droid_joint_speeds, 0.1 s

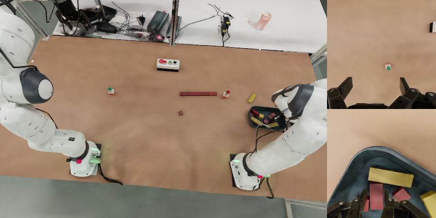R joints 22 14 -52 -154 32 160 92, 327 -767 35, 0 0 -100, -50 87 0, 37. L joints -1 6 -1 -80 -3 86 1, 584 515 483, 0 -8 -100, -3 -100 8, 88. Camera -141 14 1178, 39 1 -92, 8 -100 2

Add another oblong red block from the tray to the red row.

[-0.04, 0.03, 0.04, 0.01, 0.03, 0.00, -0.03, 0.58, 0.00, 0.00, 0.00, 0.00, 0.00, 0.00, 0.00, 0.00]
